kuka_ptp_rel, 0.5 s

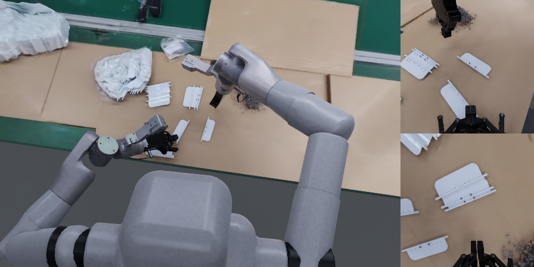R joints 91 12 -114 -64 80 59 20, 507 -53 42, 8 11 -99, 86 -51 1, 2. L joints 4 44 22 -113 -21 29 -33, 373 81 27, 41 -72 -56, -87 -49 0, 0. Camera -15 -25 1175, 34 2 -94, 7 -100 0

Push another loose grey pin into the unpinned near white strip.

R: PTP_REL {A1 -3.04, A2 14.54, A3 1.70, A4 -20.82, A5 1.41, A6 -21.12, A7 -11.23}
R: GRIP(1.3)
